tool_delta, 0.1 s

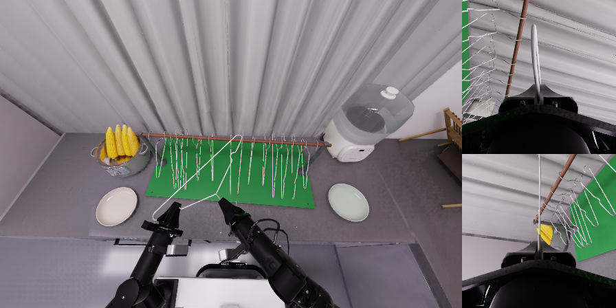R -22 465 124, -62 21 75, 31 95 -1, 2. L -177 517 128, 32 -8 94, -29 -96 2, 2. Camera 865, 0 85 53, 100 0 0

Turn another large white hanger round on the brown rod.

R500499500500500500498 L501502499499500499498
